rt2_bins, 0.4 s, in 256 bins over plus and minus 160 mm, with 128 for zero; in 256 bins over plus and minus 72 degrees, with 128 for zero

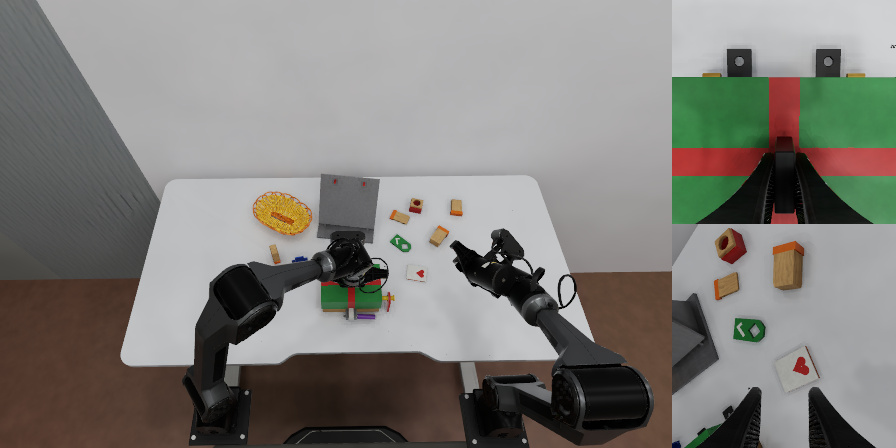R 290 -251 170, 61 18 -77, -50 -67 -55, 21. L 282 6 95, 26 0 -97, 1 -100 0, 10. Camera -156 42 1027, 54 0 -84, 1 -100 0

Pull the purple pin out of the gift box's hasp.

0 86 192 104 165 144 110 205 128 128 128 128 128 128 255
